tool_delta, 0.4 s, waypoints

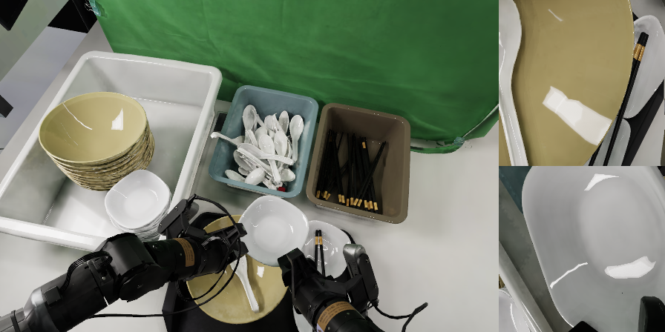R 64 559 106, -33 72 61, 35 70 -63, 31. L -24 571 143, 58 76 29, 68 -65 36, 3. Camera 774, -1 88 48, 100 1 0

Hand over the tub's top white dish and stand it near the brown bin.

R504499517500502500469 L500500500500500500497
